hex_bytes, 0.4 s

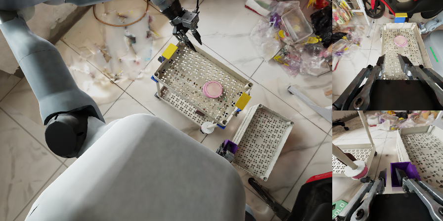R 331 1055 -12, 41 57 72, 86 3 -51, 28. L 120 679 361, 60 67 -43, -59 1 -81, 36. Camera 1181, 0 99 16, 100 0 0

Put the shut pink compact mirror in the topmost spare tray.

8817F2766800800800B50800800800800800800A51
